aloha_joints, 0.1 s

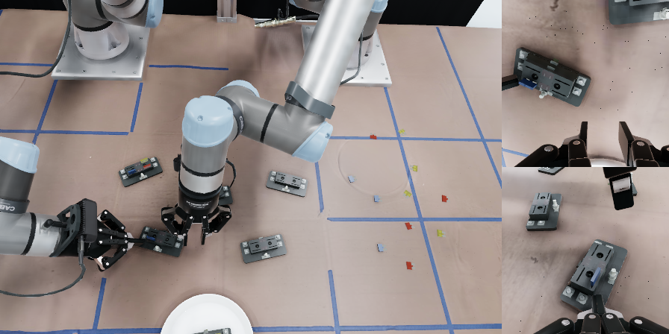R joints 78 -51 95 -110 -48 -123, 617 -187 20, -15 72 -68, 98 20 0, 0. L joints -115 -126 -92 -32 91 147, 623 -58 66, 31 -12 -94, -12 98 -17, 32. Camera 871 14 798, -50 6 -86, 2 100 6
[-2.010, -2.203, -1.602, -0.550, 1.596, 2.564, 0.36, 1.359, -0.898, 1.650, -1.926, -0.834, -2.149, 0.00]

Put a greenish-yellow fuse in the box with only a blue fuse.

[-1.787, -2.109, -1.732, -0.603, 1.476, 2.425, 0.36, 1.359, -0.898, 1.650, -1.926, -0.834, -2.149, 0.00]
